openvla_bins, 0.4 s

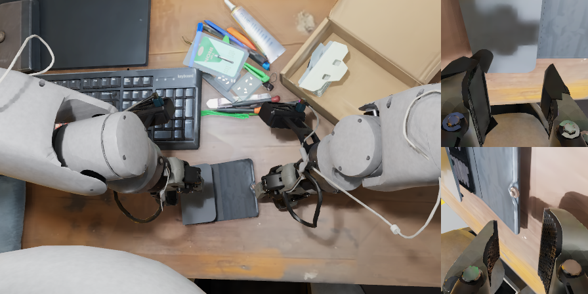R 76 75 828, -51 30 81, 85 2 53, 28. L -52 64 808, 37 24 90, 93 -17 -33, 31. Camera 854, -23 -18 -96

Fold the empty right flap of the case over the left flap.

123 128 132 128 127 128 58 119 129 128 129 130 127 126
